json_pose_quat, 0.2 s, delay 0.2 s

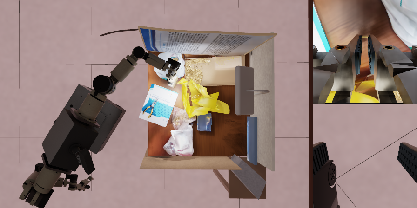R 365 -436 -262, 23 -3 -97, -2 -100 3, 76. L 548 693 28, 17 2 -99, -9 100 0, 8. Base. Head 47 62. Camera 562 514 1989, -3 -1 -100, 85 53 -3
{"right": {"position": [0.365, -0.436, -0.262], "rotation": [0.015, 0.993, -0.010, 0.114], "gripper": 0.076}, "left": {"position": [0.548, 0.693, 0.028], "rotation": [0.085, -0.046, 0.995, 0.005], "gripper": 0.008}, "base": [0.000, 0.000, 0.000], "head": [0.820, 1.080]}

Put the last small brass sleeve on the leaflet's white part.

{"right": {"position": [0.364, -0.436, -0.262]}, "left": {"position": [0.542, 0.657, 0.031], "rotation": [0.086, -0.048, 0.995, 0.005], "gripper": 0.006}}
